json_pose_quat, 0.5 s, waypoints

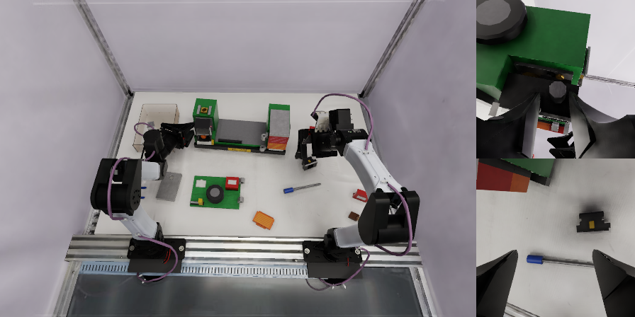R 321 -233 138, 47 33 -82, 25 -94 -24, 89. L 429 211 145, 92 -35 -19, 20 -2 98, 35. Camera -173 12 956, 50 1 -87, 2 -100 -1
{"right": {"position": [0.321, -0.233, 0.138], "rotation": [0.150, -0.949, -0.092, -0.260], "gripper": 0.089}, "left": {"position": [0.429, 0.211, 0.145], "rotation": [0.533, 0.625, 0.454, 0.346], "gripper": 0.035}}

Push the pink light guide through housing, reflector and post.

{"right": {"rotation": [0.150, -0.949, -0.092, -0.261]}, "left": {"position": [0.415, 0.225, 0.147], "rotation": [0.524, 0.621, 0.463, 0.354], "gripper": 0.036}}
